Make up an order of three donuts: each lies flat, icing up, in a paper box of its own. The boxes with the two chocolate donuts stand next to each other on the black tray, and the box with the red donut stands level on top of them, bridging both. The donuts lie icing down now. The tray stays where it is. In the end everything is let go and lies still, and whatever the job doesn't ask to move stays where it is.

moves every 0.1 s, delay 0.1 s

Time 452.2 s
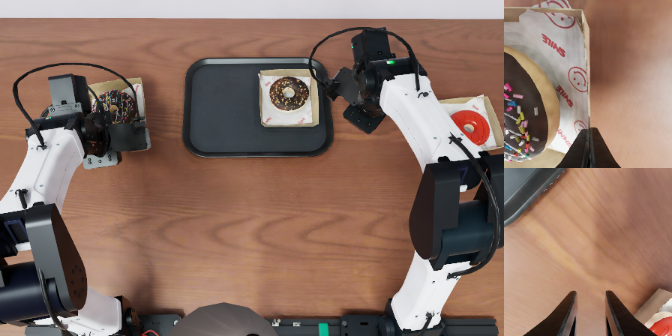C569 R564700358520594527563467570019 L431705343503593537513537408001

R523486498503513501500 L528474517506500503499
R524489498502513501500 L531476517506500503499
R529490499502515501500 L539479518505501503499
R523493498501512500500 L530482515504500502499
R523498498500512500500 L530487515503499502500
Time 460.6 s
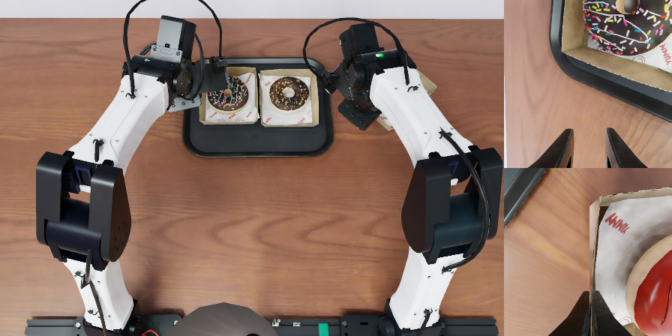C569 R559699359527593526565462566003 L464694372502586551521550416020

R452484494502479502498 L476488508503495499500
R451483495503479502498 L476488507503495499500
R452483496503479502498 L477486508503495499500
R451483497503479503498 L477484509504495499500
R450483499503479503498 L476483509504495499500
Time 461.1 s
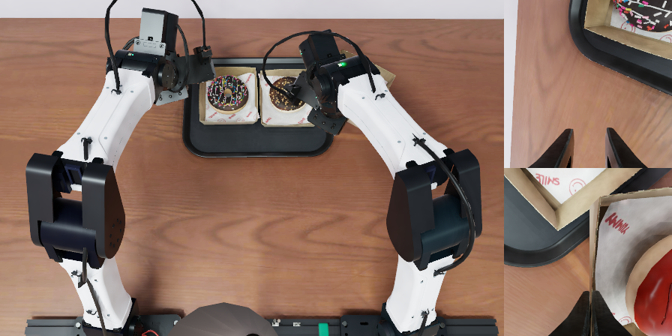C569 R541699357520593531546463581003 L457691376499584554526552419020

R451483501504479503498 L476486507503495499500
R449487501503479503498 L479487506503496499500
R448494499501478502498 L482489504502497499500
R450498499500479502498 L485490503502497499500
R453504498499479502498 L486489503502497499500
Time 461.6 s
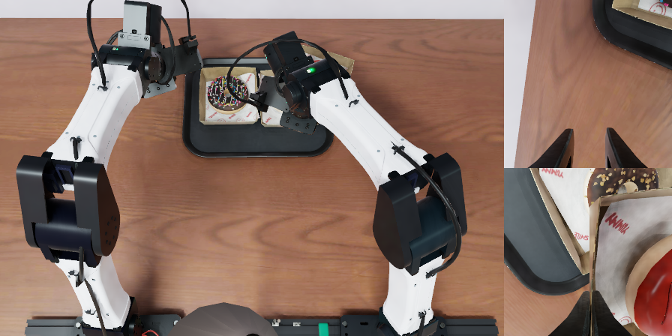C569 R523696357511592537526461588003 L451688378497583556530555422020

R458505498500481502498 L486491503502498499500
R462504498500483502498 L487491503502498499500
R466502498500485501498 L488492502
R470501498500487502498 L490492502
R478499499500490502498 L491492501
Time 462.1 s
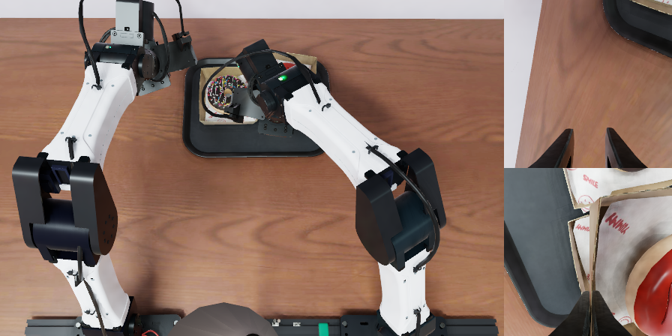C569 R513699357506592538511461592003 L448687379496582557532555423020

R482500498500491502498 L492493501
R483501499500491502498 L493494500
R482503498500491502498 L494495500
R483505496499491502498 L494495500
R483506496499491502498 L494495500
